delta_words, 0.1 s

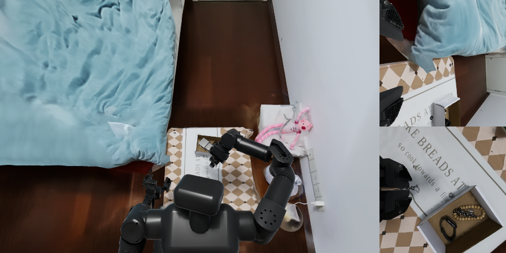R 139 1311 340, -3 100 3, 67 0 75, 4. L -192 1298 265, 14 58 80, 98 0 -17, 82. Camera 1445, -1 91 41, 100 1 0

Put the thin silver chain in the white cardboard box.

R left 10 up 17 away 35 tipaway 1 cw 4 close 4 L open 1
